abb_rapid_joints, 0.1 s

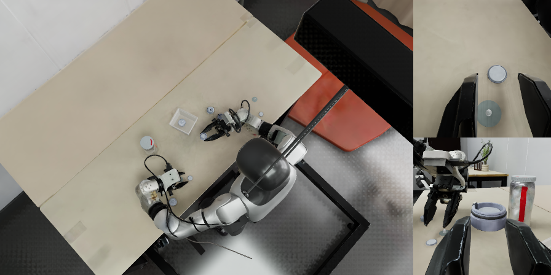R joints -21 -22 22 18 37 -21 64, 263 0 95, 19 96 19, 98 -19 -2, 26. L joints -38 67 -50 29 -41 -33 -90, 205 160 34, -27 -78 -57, -95 32 1, 31. Camera -24 255 1392, 21 -19 -96, -67 -74 0
T_ROB_R: MoveAbsJ [-20.7,-21.8,22.0,18.5,36.9,-21.4,64.2], vmax, fine, tool0;
T_ROB_R: g_MoveTo 25.5;
T_ROB_L: MoveAbsJ [-38.0,67.5,-50.3,28.8,-40.9,-33.1,-89.8], vmax, fine, tool0;
T_ROB_L: g_MoveTo 31.1;

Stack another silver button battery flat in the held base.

T_ROB_R: g_MoveTo 0.0;
T_ROB_L: MoveAbsJ [-40.1,68.1,-57.8,29.0,-42.6,-35.5,-85.8], vmax, fine, tool0;
T_ROB_L: g_MoveTo 32.4;
